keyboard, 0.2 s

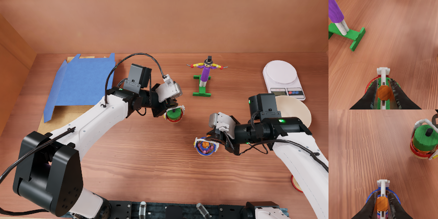R 128 583 185, -72 68 16, 25 4 97, 12. L 12 586 318, 73 64 22, 26 3 -96, 12. Camera 752, -4 90 44, 100 4 0

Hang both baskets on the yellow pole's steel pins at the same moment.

R> d38 w2 e4 x12 L> f1 w16 q8 x12
